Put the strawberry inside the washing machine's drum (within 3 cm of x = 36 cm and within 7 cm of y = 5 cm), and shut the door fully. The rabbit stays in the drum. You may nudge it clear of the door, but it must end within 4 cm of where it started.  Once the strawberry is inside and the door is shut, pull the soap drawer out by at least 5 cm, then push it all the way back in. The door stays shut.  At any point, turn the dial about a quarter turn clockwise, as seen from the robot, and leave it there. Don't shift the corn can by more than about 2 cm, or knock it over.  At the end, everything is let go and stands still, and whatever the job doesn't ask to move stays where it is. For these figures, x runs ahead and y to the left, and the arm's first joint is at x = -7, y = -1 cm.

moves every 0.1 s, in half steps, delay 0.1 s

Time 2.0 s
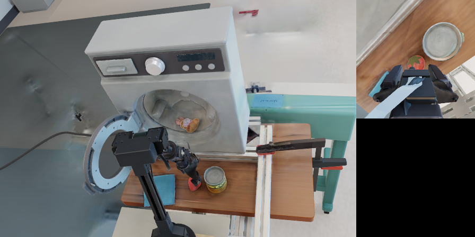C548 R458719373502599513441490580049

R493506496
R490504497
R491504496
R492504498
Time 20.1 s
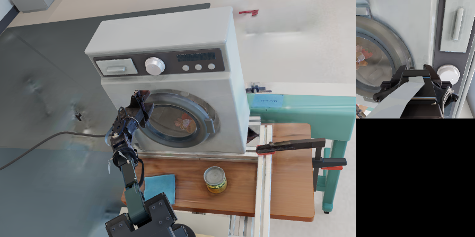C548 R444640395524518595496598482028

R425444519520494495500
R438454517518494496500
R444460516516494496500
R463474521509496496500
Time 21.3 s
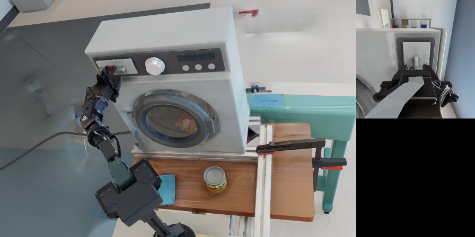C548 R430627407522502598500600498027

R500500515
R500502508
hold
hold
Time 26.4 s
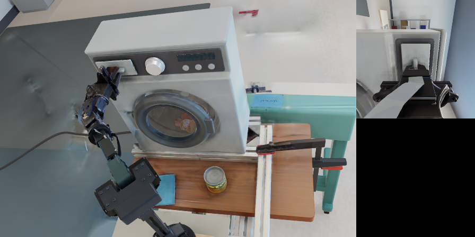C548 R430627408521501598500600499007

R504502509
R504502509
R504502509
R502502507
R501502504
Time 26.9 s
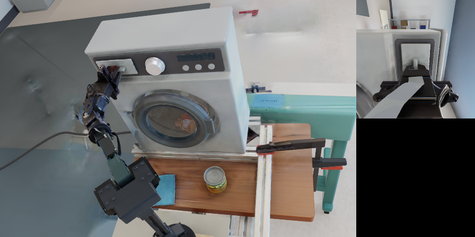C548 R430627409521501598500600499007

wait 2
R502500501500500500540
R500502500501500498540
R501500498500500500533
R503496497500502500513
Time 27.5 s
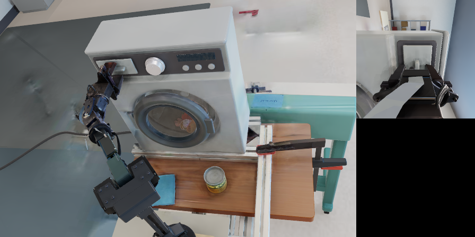C548 R429628409520501598500600499046

R505496472
R509498449
R533496447
R553494456
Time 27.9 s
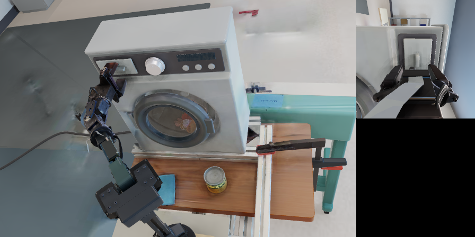C548 R433627404522500597500600500048

R551496470
R560494477
R564496478
R548496484
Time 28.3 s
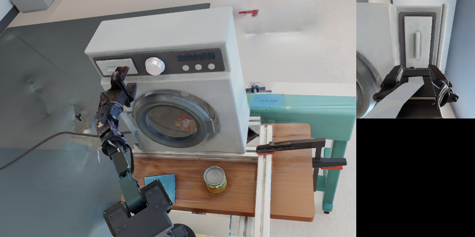C548 R443627399520501598501600499048

R543494485
R540498484
R535498486
R531496492
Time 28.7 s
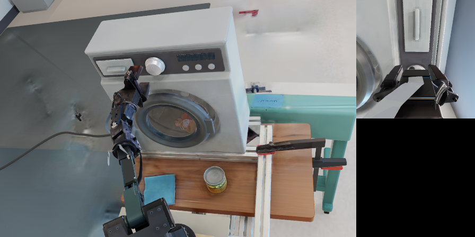C548 R451627397522501598500600499048

R528500497
R526498496
R518498501
R511498505
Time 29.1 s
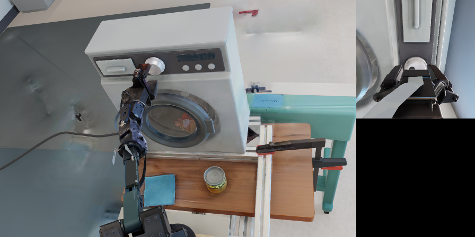C548 R455627398522500598500600499048

R506498508
R504500507
R501502511
R501502513
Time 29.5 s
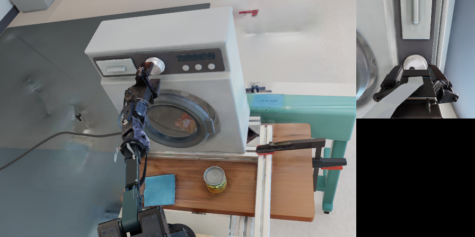C548 R456627399522500598500600500048

R501502513
R500502506
hold
hold
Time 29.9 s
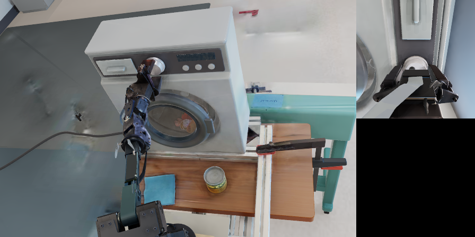C548 R457627401522500598500600500048

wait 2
R496500499500498500494
R498500499500498500494
R498500499500500500488
R500500500500500500488
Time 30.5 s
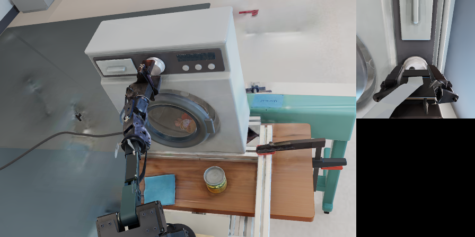C548 R457627401521500598500600500044

R500502500509500544494
R498502499518500588494
R500500500522500599494
R500500500522498597504
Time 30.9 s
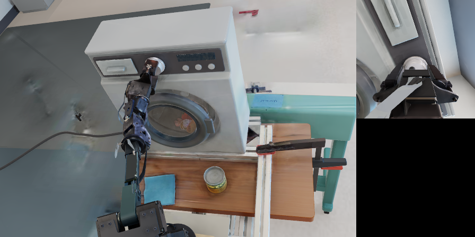C548 R457627401521500598449585511044

R500500500523500595500
R500500500520500596500
R500500500522500599500
R500500500521500601500
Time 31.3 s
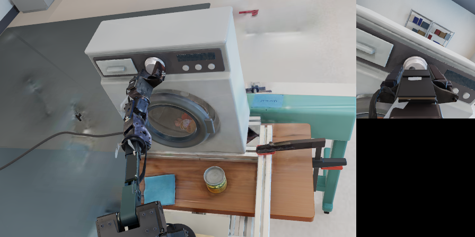C548 R456627401521500598405525520044

R500498500512500557500
R500500500503500511500
hold
hold
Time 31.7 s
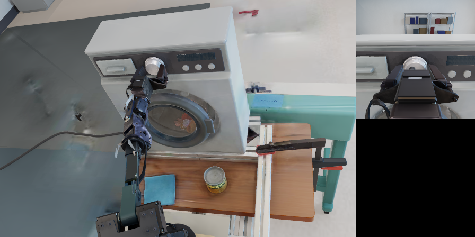C548 R456627401521500598402499521044

R501500498501500498514
R499500496501500498505
R496498482
R493498471
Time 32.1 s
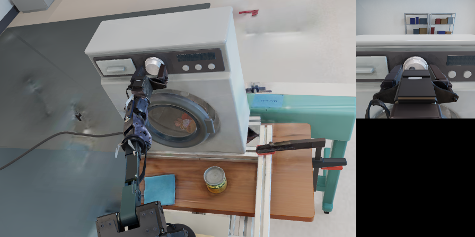C548 R456628401521500598402500521047

R494498476
R493494480
R493496478
R492496477
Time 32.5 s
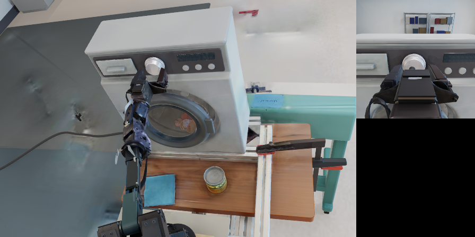C548 R456628397521500598402500521047

R493496480
R493498486
R493498486
R492498481
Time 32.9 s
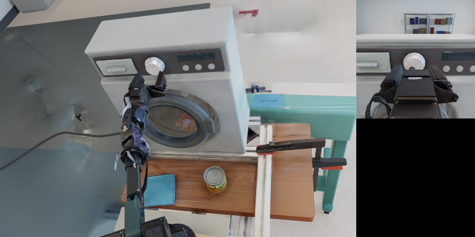C548 R455628394521499598402500521047

R492498481
R495496488
R497498495
R497500495
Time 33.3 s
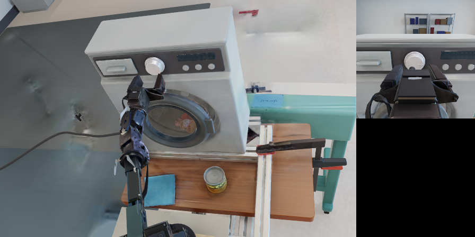C548 R455627392521499598402500521048

R497498495
hold
hold
hold
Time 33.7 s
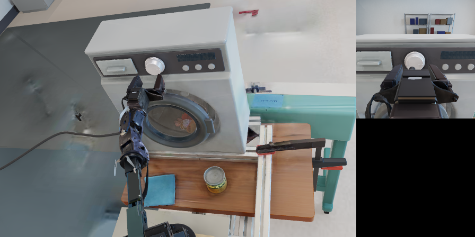C548 R455627392521499598402500521048

hold
hold
hold
hold
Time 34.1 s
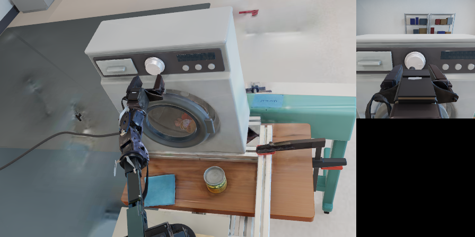C548 R455627392521499598402500521048

hold
hold
hold
hold
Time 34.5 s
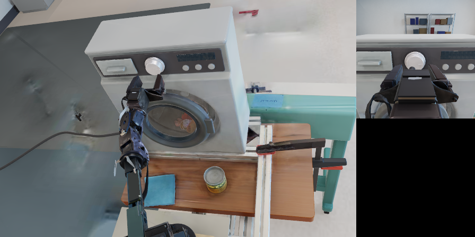C548 R455627392521499598402500521048

hold
hold
hold
hold
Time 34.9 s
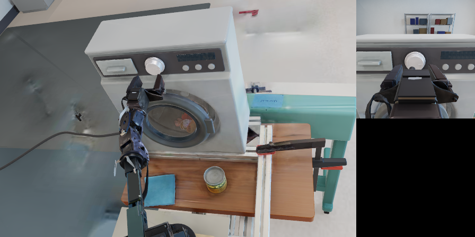C548 R455627392521499598402500521048

done
